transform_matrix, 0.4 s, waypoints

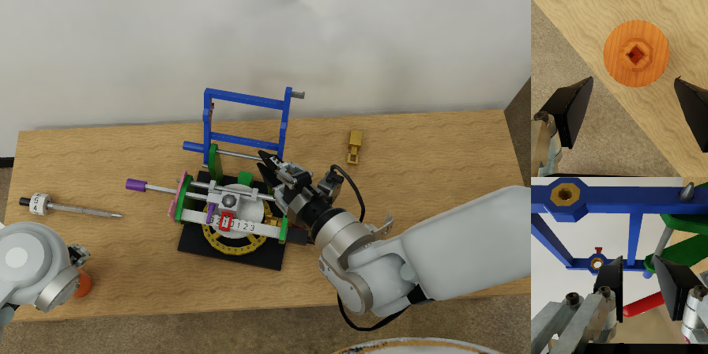R 519 26 411, 80 52 -28, -39 10 -92, 29. L 351 372 343, 18 19 -96, 76 -65 1, 68. Camera 129 45 1214, 41 -3 -91, -6 -100 0
right matrix: 0.452 -0.386 0.804 0.519 -0.845 0.102 0.524 0.026 -0.285 -0.917 -0.280 0.411; gripper: 0.029
left matrix: 0.623 0.761 0.178 0.351 0.737 -0.648 0.193 0.372 0.262 0.012 -0.965 0.343; gripper: 0.068

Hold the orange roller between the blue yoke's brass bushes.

right matrix: 0.452 -0.386 0.804 0.520 -0.845 0.102 0.524 0.026 -0.285 -0.917 -0.280 0.411; gripper: 0.030
left matrix: 0.638 0.752 0.167 0.366 0.726 -0.659 0.197 0.388 0.258 -0.004 -0.966 0.292
